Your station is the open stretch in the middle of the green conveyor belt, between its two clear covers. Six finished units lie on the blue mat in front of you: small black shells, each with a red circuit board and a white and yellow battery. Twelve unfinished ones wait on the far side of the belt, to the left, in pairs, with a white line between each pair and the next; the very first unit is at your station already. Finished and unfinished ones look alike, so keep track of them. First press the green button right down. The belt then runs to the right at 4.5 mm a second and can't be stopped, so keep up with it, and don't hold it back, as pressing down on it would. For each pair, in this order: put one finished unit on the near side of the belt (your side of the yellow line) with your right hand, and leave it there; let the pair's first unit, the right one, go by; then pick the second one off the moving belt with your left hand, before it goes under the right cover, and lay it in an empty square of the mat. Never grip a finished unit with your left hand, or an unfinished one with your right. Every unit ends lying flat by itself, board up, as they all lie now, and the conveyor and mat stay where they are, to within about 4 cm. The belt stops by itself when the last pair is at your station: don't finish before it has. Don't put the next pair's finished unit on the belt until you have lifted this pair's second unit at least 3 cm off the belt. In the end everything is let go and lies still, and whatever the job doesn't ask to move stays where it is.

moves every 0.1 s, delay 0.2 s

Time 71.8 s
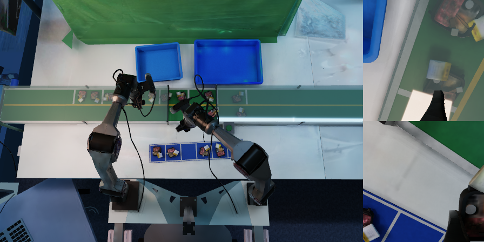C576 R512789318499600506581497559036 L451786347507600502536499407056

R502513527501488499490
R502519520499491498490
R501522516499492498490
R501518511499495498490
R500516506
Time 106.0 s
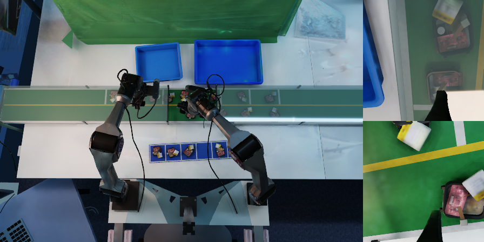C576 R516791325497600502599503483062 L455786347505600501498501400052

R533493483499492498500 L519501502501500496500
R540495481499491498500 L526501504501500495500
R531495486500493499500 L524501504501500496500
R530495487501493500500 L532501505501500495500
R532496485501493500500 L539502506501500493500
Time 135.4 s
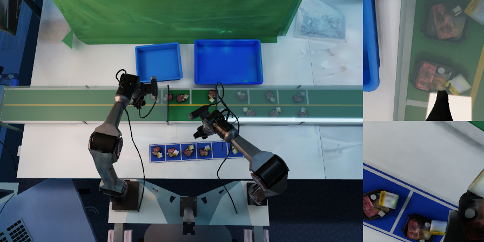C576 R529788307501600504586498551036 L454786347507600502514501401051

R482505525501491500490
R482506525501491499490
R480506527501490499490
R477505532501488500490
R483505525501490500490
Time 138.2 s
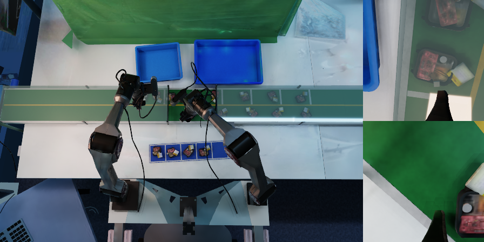C576 R514799330502600504570496571057 L454786347507600502514501401051

R500504499
R500502499
hold
hold
R500486500501500501500
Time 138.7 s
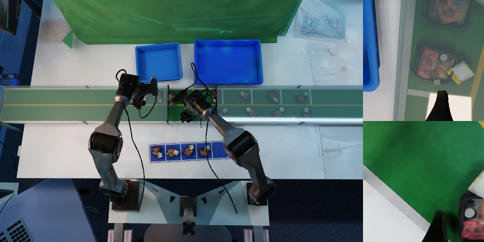C576 R515801330502600504570496572057 L454786347507600502514501401051

R501472499502500502500
R513467495502505502500 L509501502501500499500
R526464491501509501500 L518501503501500498500
R533470489500512501500 L522501504501500497500
R539481486498514500500 L533501506502500495500
R541487485498516500500 L541501508502500493500
R542491484498517500500 L546501510502500492500
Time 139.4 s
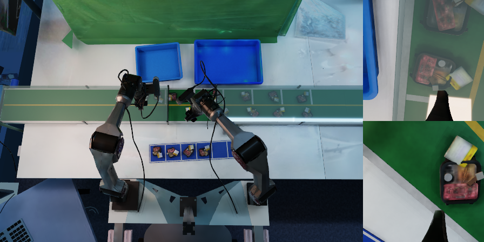C576 R525790327501600505577496563057 L459786347509600501513500401051

R542492485499517500500 L548501511502499492500
R541494487500517501500 L549500511502499492500
R540495487500517501500 L548500510502499492500
R540495487501517501500 L548500510502499491500
R540495487501517501500 L547500509501499491500
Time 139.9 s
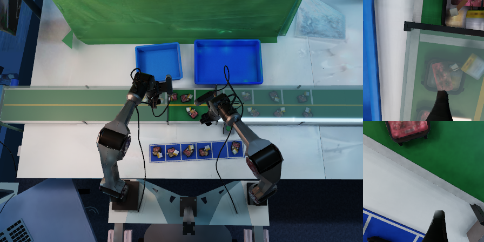C576 R543789319503600501589497545057 L477787349518598502513500401051

R540496488501517501500 L546500510501499492500
R540496488500517501500 L539500508501500493500
R541497487500517500500 L532500506500500494500
R540497487501517500500 L527500504500500495500
R540497487501517500500 L519499503500499497500
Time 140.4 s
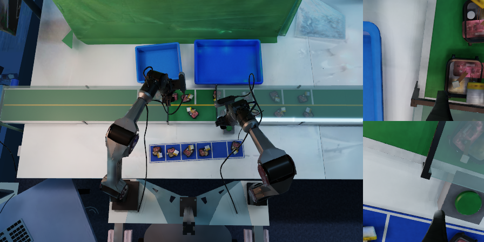C576 R559789312504600499597497524057 L491787352526596503512500401051

R541497487501517500500 L513499501
R541497487501517500500 L508499501
R541497486500517500500 L506499501
R541498486500517501500 L505499500
R540498486500516501500 L505499500
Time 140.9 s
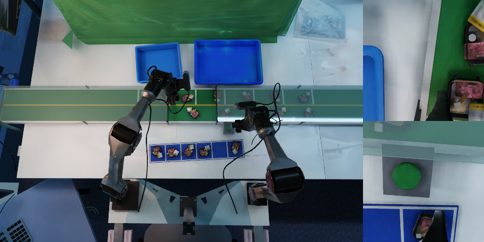C576 R574789306504600497600496503057 L494787353527596503513500401051

R538498487500515500500 L503499500
R534497489501513500500 L502499500
R528497490501511500500
R523498492501508500500
R517498494501506500500
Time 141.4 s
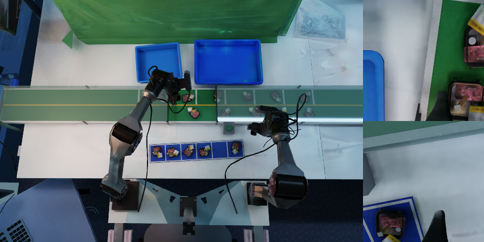C576 R588790300503600495598496481057 L495787353528596503513499401051

R514498495501505500500
R511497496501504500500
R510497497501504500500
R509497497501504500500
R508497497501503500500
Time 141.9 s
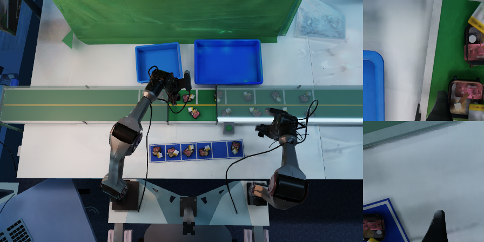C576 R595790298502600495596496473057 L495787353528596503513499401051

R508497497501503500500
R507497497
R504497498
R501497499
R500497500
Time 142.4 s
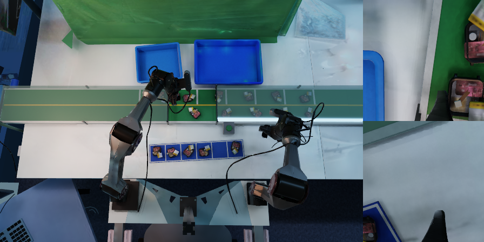C576 R597790297502600494595497470057 L495787353528596503513499401051

R499497500
R499497500
R499498500
hold
hold
hold
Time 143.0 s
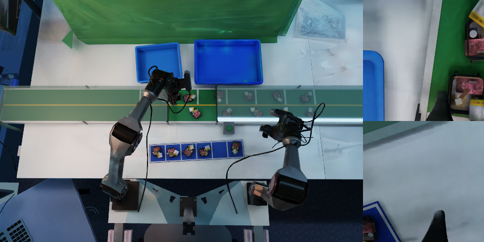C576 R597789297502600496595497470057 L495787353528596503513499401051

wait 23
L506511500498502500500
L512521500497504501500
L513526500497504501500
L510526499497503501500
L506519500498502501500
L504512502
